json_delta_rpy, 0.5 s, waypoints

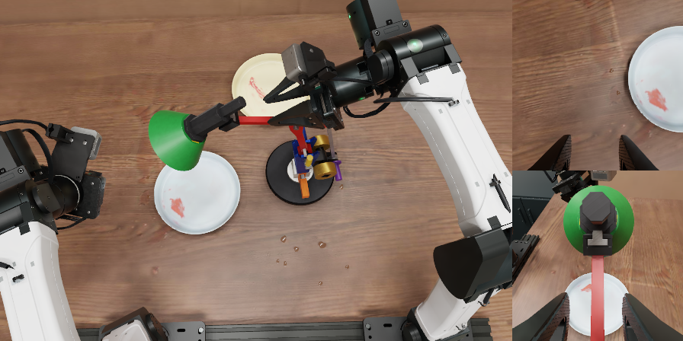R 329 15 333, -14 91 -40, 99 15 0, 35. L 265 324 210, 47 -8 -88, -23 -97 -4, 31. Camera 36 40 917, 32 1 -95, -2 -100 -1

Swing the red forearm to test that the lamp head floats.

{"right": {"position": {"x": -0.1, "y": 0.0, "z": 0.1}, "rotation": {"roll": 0.0, "pitch": 0.1, "yaw": 0.0}, "grip": 0.36}, "left": {"position": {"x": 2.8, "y": 2.3, "z": 3.1}, "rotation": {"roll": -0.1, "pitch": -0.7, "yaw": 0.1}, "grip": 0.34}}
